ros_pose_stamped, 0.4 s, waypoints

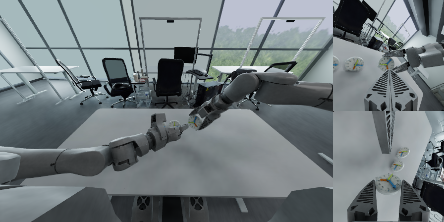R 336 -157 164, 37 30 -88, 75 47 47, 96. L 258 -82 203, 63 -71 -31, -42 -65 63, 0. Base. Camera -115 25 576, 81 0 -59, 0 -100 0
right_pose: {position: {x: 0.3357, y: -0.1570, z: 0.1643}, orientation: {x: 0.464, y: 0.851, z: 0.227, w: 0.094}}
right_gripper: {position: 0.0961}
left_pose: {position: {x: 0.2580, y: -0.0824, z: 0.2028}, orientation: {x: 0.809, y: -0.049, z: 0.414, w: 0.414}}
left_gripper: {position: 0.0000}
base: {forward: 0.0000, left: 0.0000, turn_left: 0.000}

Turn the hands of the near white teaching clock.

right_pose: {position: {x: 0.3357, y: -0.1570, z: 0.1643}, orientation: {x: 0.460, y: 0.855, z: 0.224, w: 0.090}}
right_gripper: {position: 0.0685}
left_pose: {position: {x: 0.2817, y: -0.1280, z: 0.1855}, orientation: {x: 0.811, y: -0.020, z: 0.401, w: 0.426}}
base: {forward: -0.0006, left: 0.0006, turn_left: 0.000}
